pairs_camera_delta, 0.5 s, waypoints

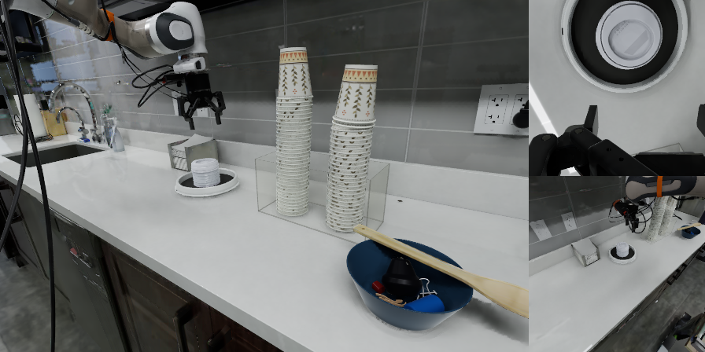R -191 -159 887, 10 94 34, 80 -28 54, 88. Camera 358, -5 -94 -34

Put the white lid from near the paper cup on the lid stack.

position x=+0 y=-1 z=+3 rotation rx=+0.5 ry=+0.0 rz=-0.3
